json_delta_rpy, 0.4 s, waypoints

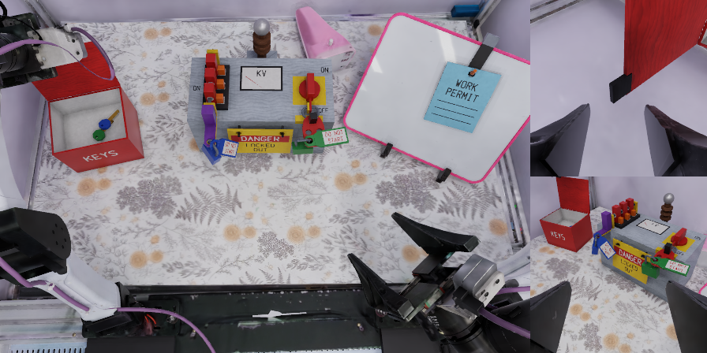R 104 -138 340, 78 61 14, 62 -78 -1, 87. L 471 473 285, 62 13 -77, -76 -17 -63, 47. Camera 22 27 893, 31 -1 -95, -3 -100 0

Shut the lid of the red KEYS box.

{"right": {"position": {"x": 0.0, "y": 0.0, "z": 0.1}, "rotation": {"roll": 0.1, "pitch": 0.0, "yaw": 0.0}, "grip": 1.00}, "left": {"position": {"x": 13.0, "y": 3.4, "z": -18.4}, "rotation": {"roll": -0.3, "pitch": 0.2, "yaw": 0.1}}}
